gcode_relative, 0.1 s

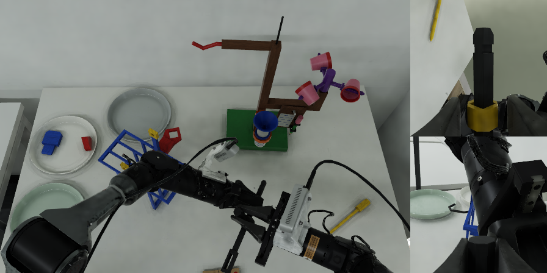R 211 -65 215, 45 88 -12, 89 -44 10, 16. L 249 -94 181, -18 -91 -36, -26 -31 91, 30. Camera -12 5 912, 50 0 -87, 0 -100 0

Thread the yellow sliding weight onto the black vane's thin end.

T1 G91 G1 X0.0 Y0.0 Z0.0 A0.0 B0.0 C0.0 S0.8
T2 G91 G1 X-0.2 Y1.6 Z0.5
